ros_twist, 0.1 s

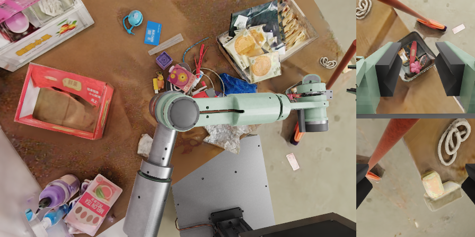R 396 -453 79, 27 -1 -96, 96 -2 27, 75. L 353 -232 164, -5 -55 -83, -98 19 -6, 32. Camera 352 299 960, 1 -10 -100, -17 -98 9

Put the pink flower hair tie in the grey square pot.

finished: true
